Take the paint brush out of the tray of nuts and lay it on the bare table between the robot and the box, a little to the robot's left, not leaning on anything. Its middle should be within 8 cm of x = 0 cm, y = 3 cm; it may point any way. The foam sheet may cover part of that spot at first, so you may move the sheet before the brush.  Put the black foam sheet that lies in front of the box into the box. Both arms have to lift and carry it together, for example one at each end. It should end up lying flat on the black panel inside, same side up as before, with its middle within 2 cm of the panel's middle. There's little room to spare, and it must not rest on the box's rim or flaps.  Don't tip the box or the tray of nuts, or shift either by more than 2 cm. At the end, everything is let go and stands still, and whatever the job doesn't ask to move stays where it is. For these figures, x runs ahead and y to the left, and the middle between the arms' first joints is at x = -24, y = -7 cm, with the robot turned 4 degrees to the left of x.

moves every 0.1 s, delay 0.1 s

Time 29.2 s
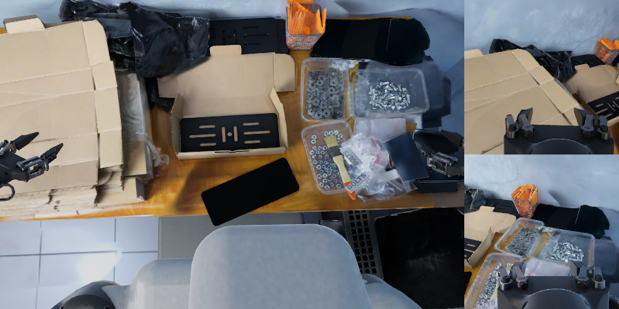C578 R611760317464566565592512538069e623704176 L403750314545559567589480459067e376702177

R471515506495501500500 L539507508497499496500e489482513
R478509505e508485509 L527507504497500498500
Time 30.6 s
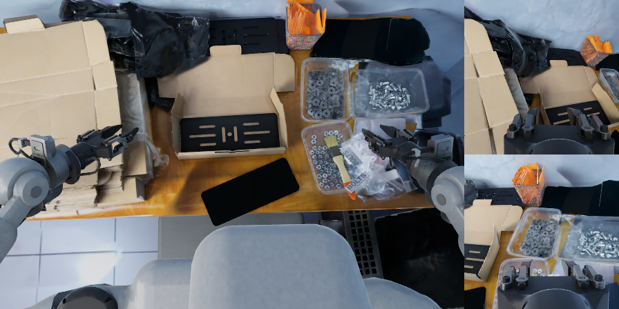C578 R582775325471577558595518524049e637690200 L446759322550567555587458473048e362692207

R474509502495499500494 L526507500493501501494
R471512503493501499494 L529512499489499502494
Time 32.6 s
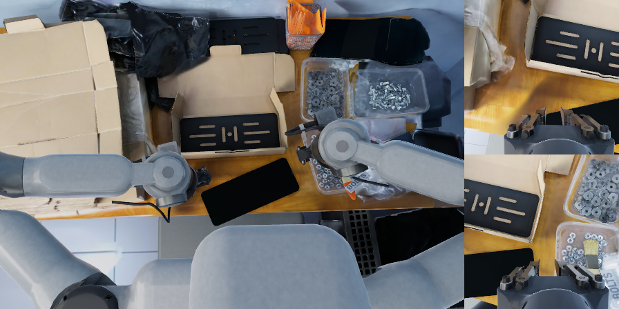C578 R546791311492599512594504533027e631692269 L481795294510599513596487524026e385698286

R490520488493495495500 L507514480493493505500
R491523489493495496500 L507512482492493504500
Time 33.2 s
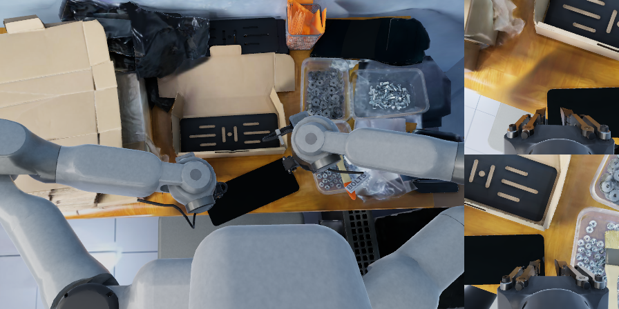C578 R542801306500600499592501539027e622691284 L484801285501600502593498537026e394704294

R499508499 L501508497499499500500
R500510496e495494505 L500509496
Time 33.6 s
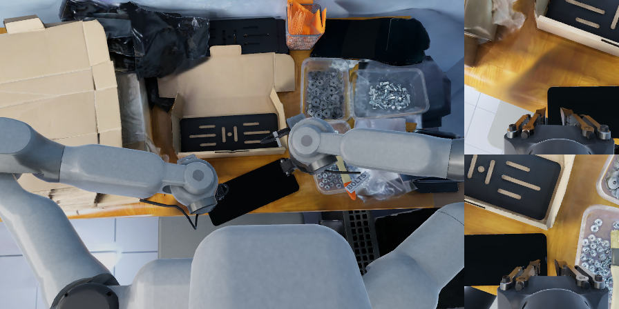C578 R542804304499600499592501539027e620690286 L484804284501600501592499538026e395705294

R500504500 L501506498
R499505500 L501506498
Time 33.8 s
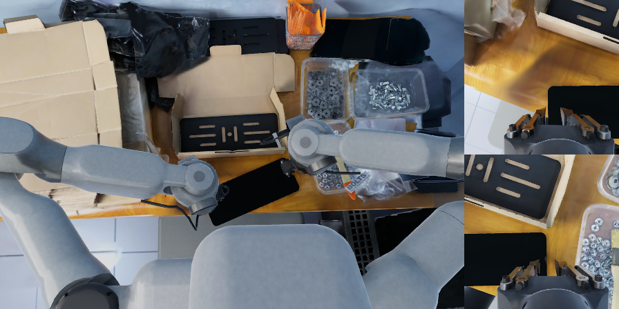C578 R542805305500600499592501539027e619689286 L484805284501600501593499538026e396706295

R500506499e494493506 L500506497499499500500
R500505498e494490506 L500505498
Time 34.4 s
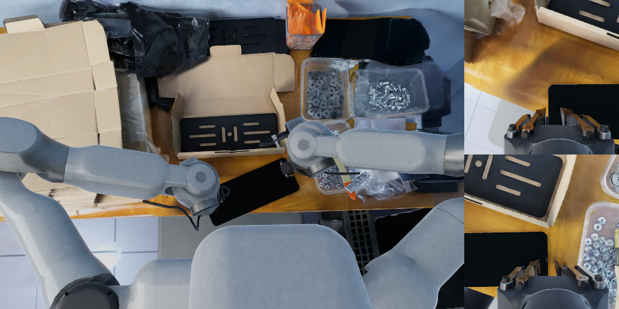C578 R542807304500600499592501539027e618687288 L485806283501600500592500539026e396707295

R500502500 L499503500
R500504500 L499504500
R499506498 L499505499
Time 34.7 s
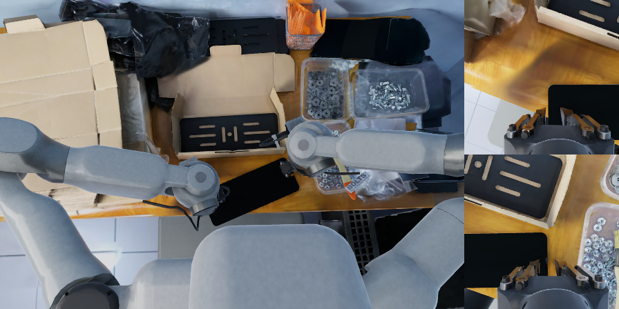C578 R542807304500600500592501539027e618687288 L484807283501600500592500539026e396707295

R500505497e494493505 L499504500
R500505497e493491506 L499504500
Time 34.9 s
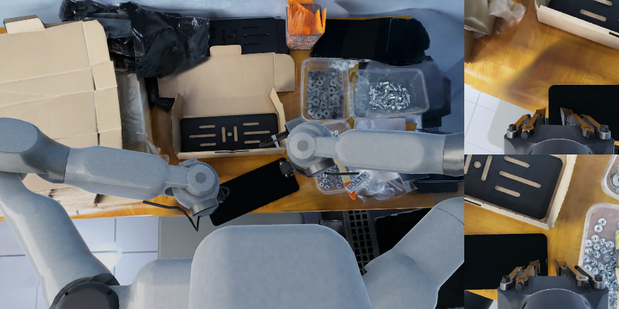C578 R541808303499600499592501539027e617686289 L484808282501600500592500539026e396707295

R501504500 L499505500
R500505500 L499506499
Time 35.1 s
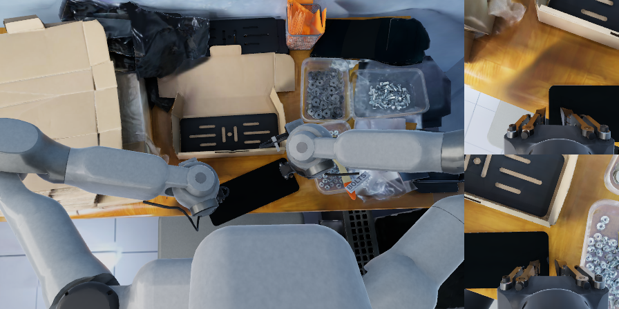C578 R541809304500600499592501539027e616685290 L484809283501600500592499539026e396708294

R500503499 L499504499
R500504498 L499503500
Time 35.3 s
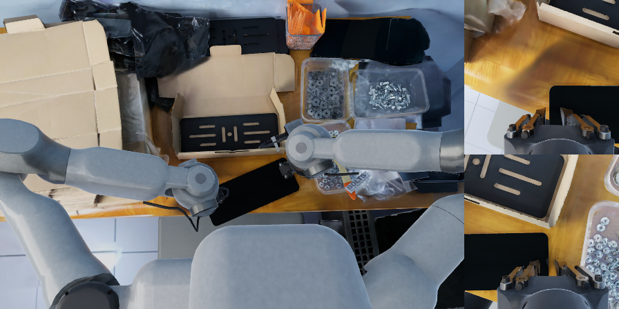C578 R541809304500600499592501539027e616686290 L484810282501600500592500539026e396708294

R499506498e493494506 L499504500e503498503
R500506497e492493507 L499504500e503498503
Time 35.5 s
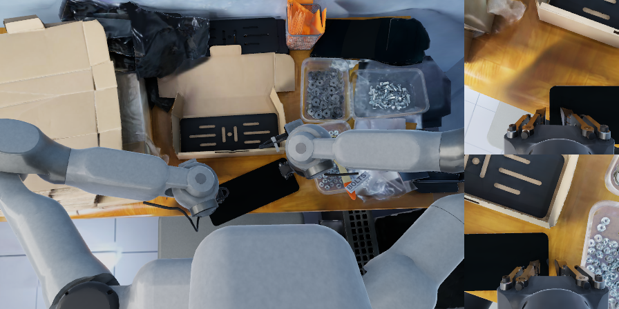C578 R541811303499600499592501539027e615685291 L484810282501600500592499539026e397708295

R501503500 L499504500
R501504500 L500504501
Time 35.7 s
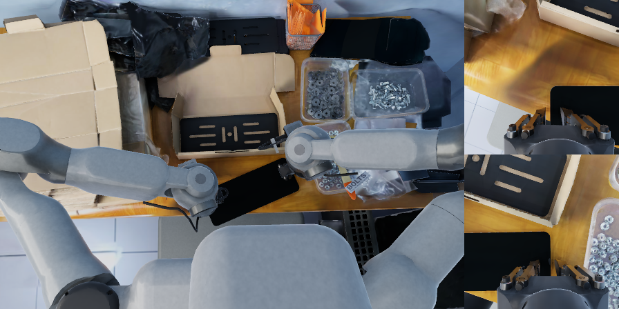C578 R541811303499600499592501539026e614684292 L484811282501600500592499539026e397708295

R500500500 L500500500
hold
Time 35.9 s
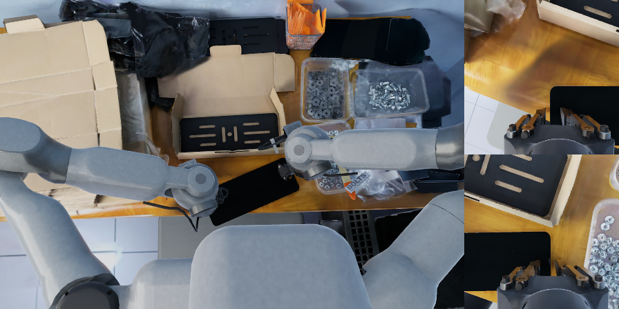C578 R541811303499600499592501539026e614684292 L484811282501600500592499539025e397708295

hold
L500498500
L499498500
L499498500
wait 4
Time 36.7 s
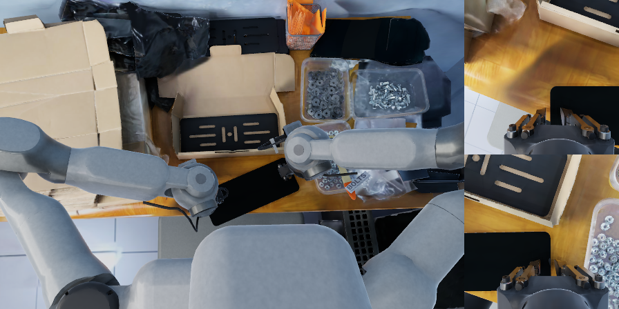C578 R541811303500600499592501539026e613684292 L484811282501600500592500539025e397707295

R500500500500500500475 L500499500500500500475
R500500500500500500475 L500500500500500500475
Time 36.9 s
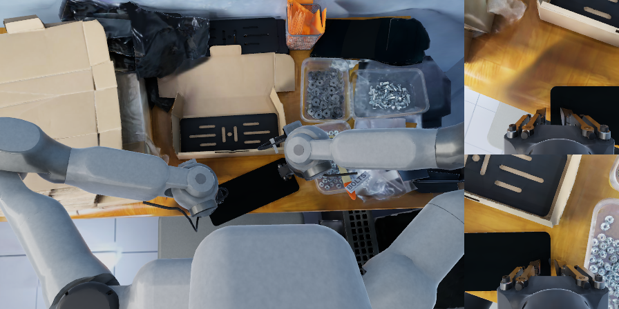C578 R541811303499600499592501539017e613684292 L484810282501600500592500539015e397707295

R501500500500500500484 L500500500500500500485
R500500499500500500493 L500500500500500500492
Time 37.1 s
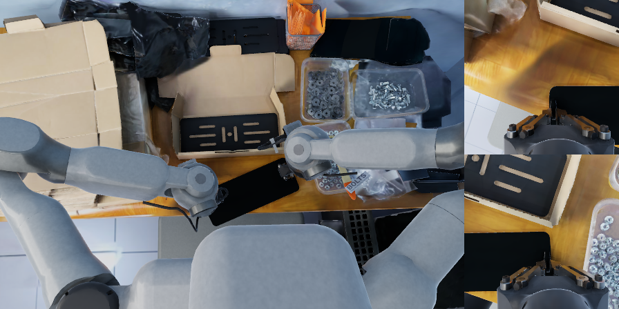C578 R541811303500600499592501539009e613684292 L484810282500600500592500539008e397707295

R500500499500500500493 L500500500500500500492
R500500499500500500493 L501500500500500500492
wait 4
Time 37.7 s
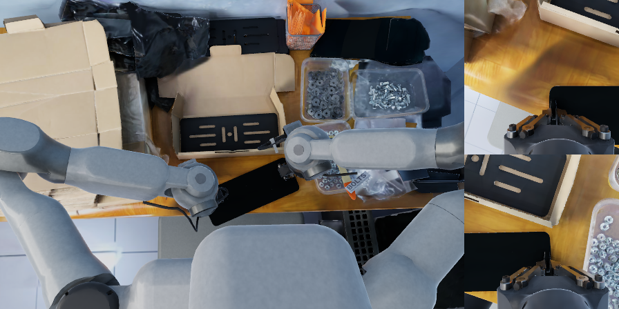C578 R541811303500600499592501539009e613684292 L484810282500600500592500539008e397707295

hold
hold
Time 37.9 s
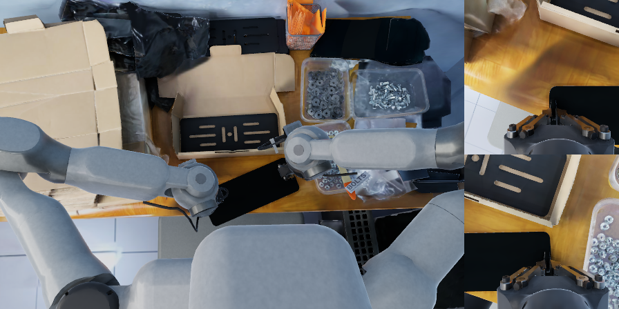C578 R541811303500600499592501539009e613684292 L484810282500600500592500539009e397707295

hold
hold
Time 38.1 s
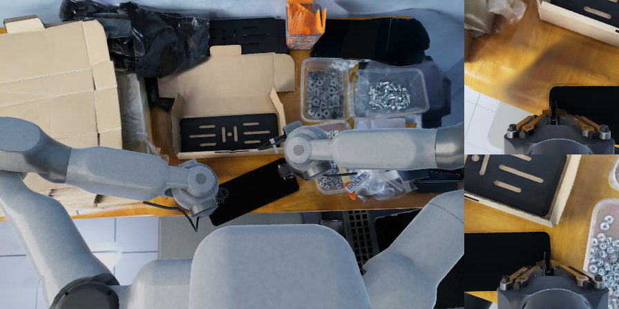C578 R541811303500600499592500539009e613684292 L484810282500600500592500539009e397707295

R497481499501503501493 L495482505501503500492
R494463497502506501493 L491464510502506500492
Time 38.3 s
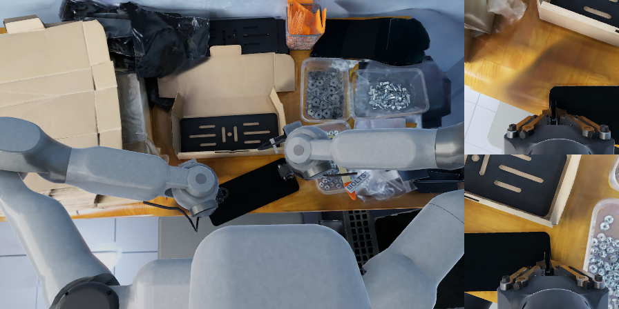C578 R541809302500600499593501537009e614682291 L483808282500600499593500537009e396705295

R492452501503507501493 L490453515503508500492
R491452501504507502493 L491453514503508501492
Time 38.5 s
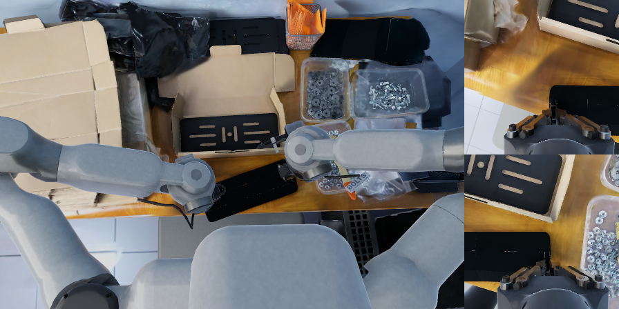C578 R540800301500600500595500532009e616679289 L481799285500600501595500532009e393700294

R491457507504507502493 L491458519504507500492
R491462510503507501493 L491464522503507500492
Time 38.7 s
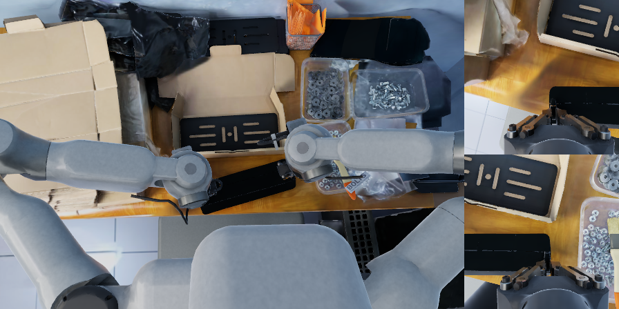C578 R538792301499600502596501527009e617675287 L479790288499600503596500527009e390696291

R491475520503506501493 L491478529502506500492
R491487526503504501493 L493491534502505499492
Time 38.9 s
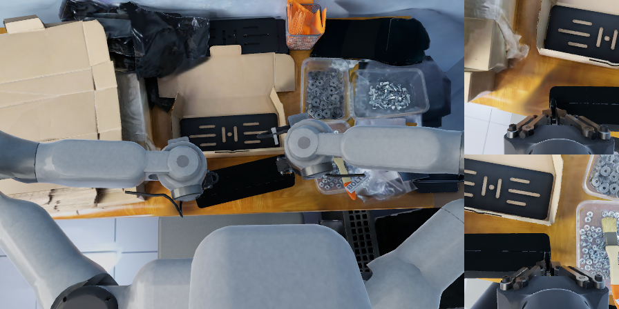C578 R536786304498600504597501523009e617672286 L477785294499600505598500521009e388696289

R493494525502504500493 L492497532502503500492
R493497526502504500493 L493498534502502500492
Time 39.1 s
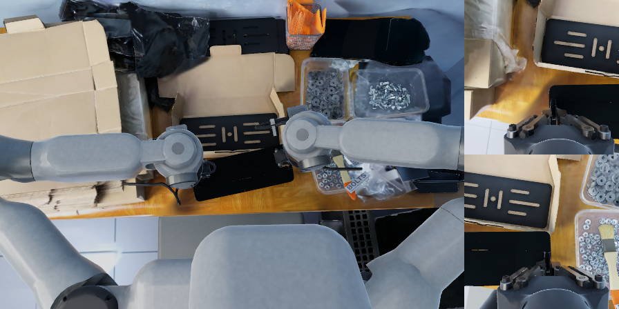C578 R535785308498600505598501520009e615671288 L476784300499600506598500518009e386696288

R493498529502504500493e494509509 L493499536501503500492
R493499528502504501493e497518508 L492500537501503500492
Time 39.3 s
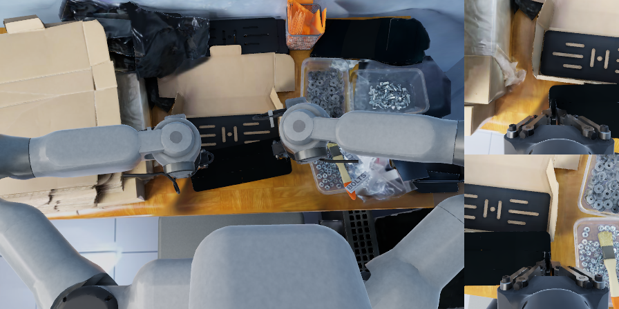C578 R534785314499600507598500517009e614673289 L475784307500600507599499515009e386696288

R491501526501504501493 L491500536501503500492
R493501527501505500493 L491500537502503500492
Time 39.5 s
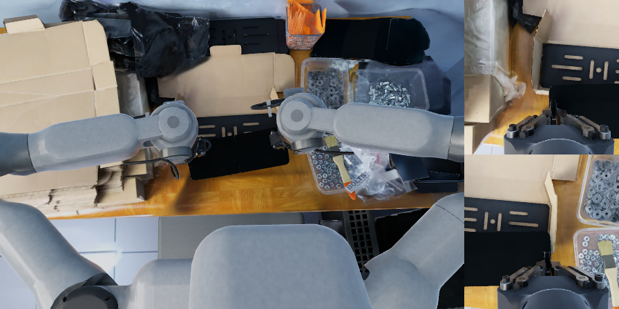C578 R533785319498600508599501514009e613676291 L473784313500600507599499513009e386695288

R492501527501504500493e494519509 L492499537502503500492
R492504524500504501493 L493502536501504500492e506487507
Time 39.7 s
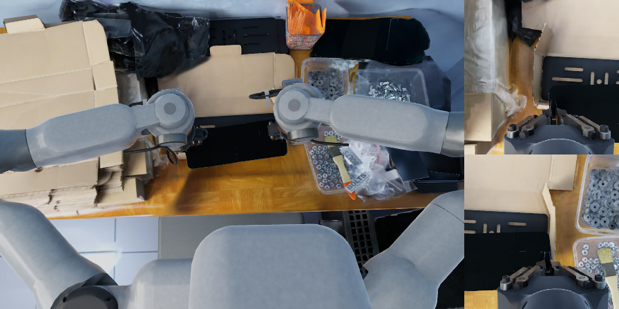C578 R532785325499600509599500511009e612679292 L472784321500600508599499510009e387694288

R492507524500504501493 L492504538501504500492e508486508
R494506519 L491504529
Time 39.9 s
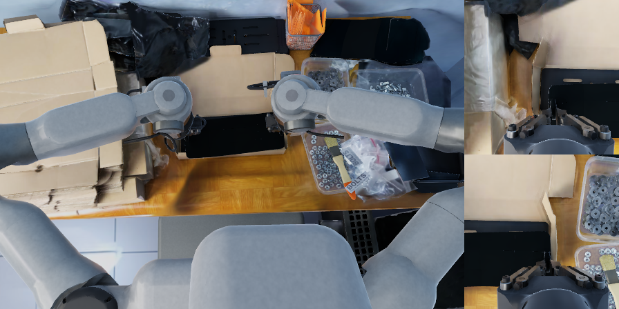C578 R531786329499600509600500508009e611681294 L471785328501600509600499506009e388692290

R494514514499502500493 L493514520499501501492
R495522513498502500493 L496523515
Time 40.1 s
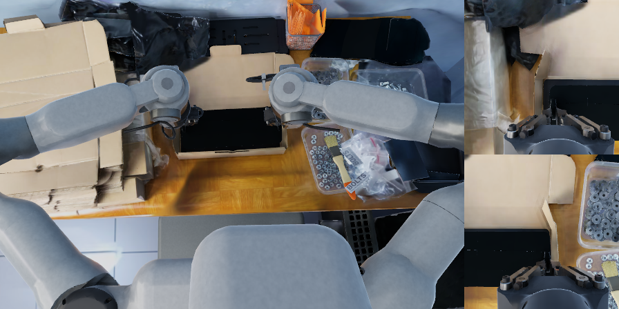C578 R530788332499600509600501507009e609682296 L470786332501600509600499505009e389692291

R496530506496501500493e491524509 L496532507497501500492
R499531500496500500493e494527506 L497532500496500500492e508506507
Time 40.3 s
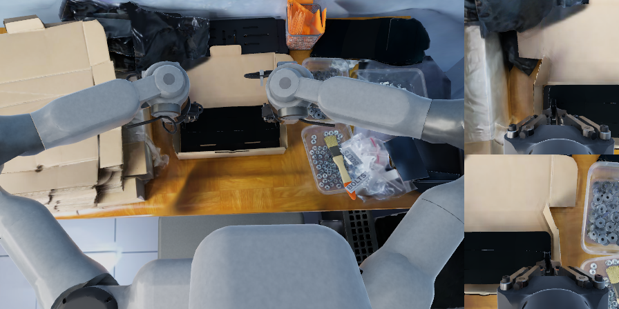C578 R530793335499600507600501506009e607686297 L469792334501600507600499505009e391694292

R499526497496501500493 L498525498496500500492e508502506
R498521498497501500493 L498519500
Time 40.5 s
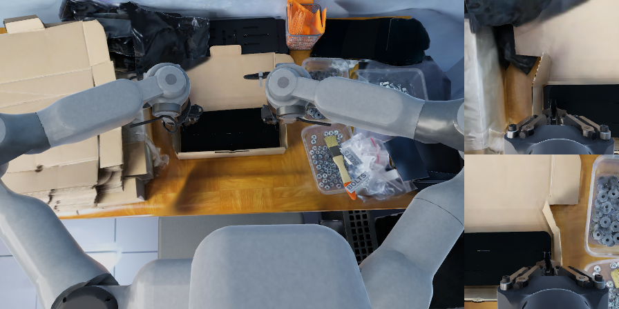C578 R530798334499600504600500505009e606689298 L469798334501600504600499505009e392695293

R498518499498500500493 L498517500498500500492
R499516498e498517501 L499517497
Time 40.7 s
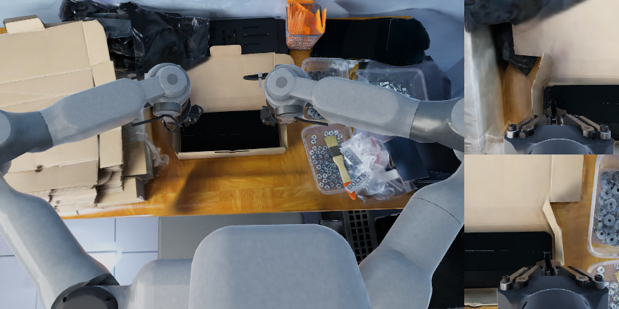C578 R530802334499600503600501505009e605692299 L469801334501600503600499505009e393696294

R499513498498499500493e499517500 L499513499
R499511498 L499511499498500500492
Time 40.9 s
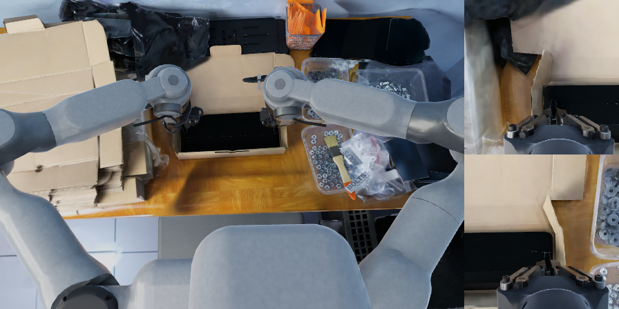C578 R529804333499600502600501506009e605694299 L469804334501600502600499505009e394697294

R500509500498501500493 L499509499
R499507500 L499507499
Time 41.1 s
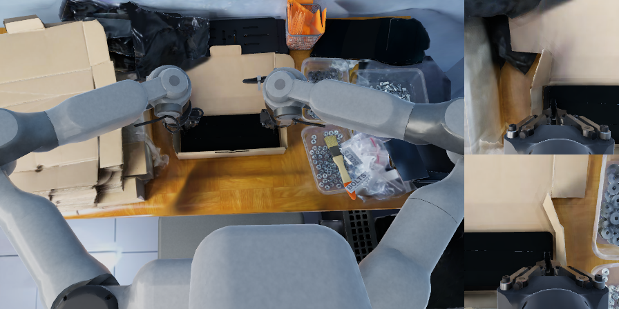C578 R530806333500600501600500505009e605696299 L469805334501600501600499505009e394698295

R499506500 L498507499
R499506500e501511499 L498507499e503497503
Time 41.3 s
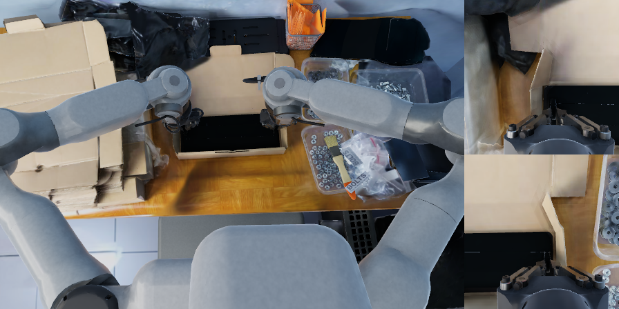C578 R530807333500600501600500505009e605697299 L469806334501600501600499505009e394698295

R499507499499499500493e500512498 L499507499499500500492e504497503
R499506499 L499505500
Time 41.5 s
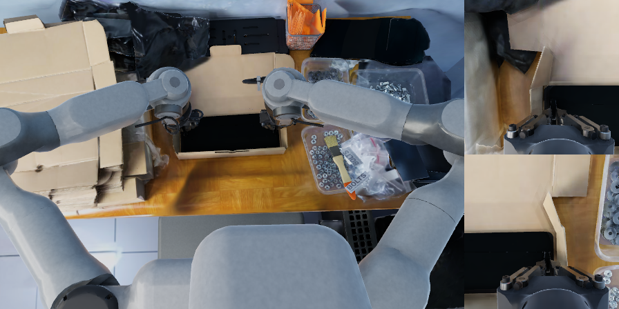C578 R529808333500600500600500506009e605699299 L469808333501600500600499505009e395698295

R500503500 L499502500
R500501501 L499502499
